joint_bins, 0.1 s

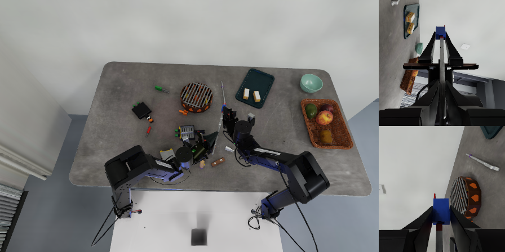R joints 29 87 35 45 12 84, 411 -124 175, 95 25 -19, -15 -19 -97, 24. L joints -59 103 36 71 -12 -103, 278 -77 189, 70 -71 4, 15 20 97, 8. Camera -126 47 979, 49 -1 -87, 1 -100 2

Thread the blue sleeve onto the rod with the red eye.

127 128 128 128 128 128 0 127 127 128 127 127 128 0
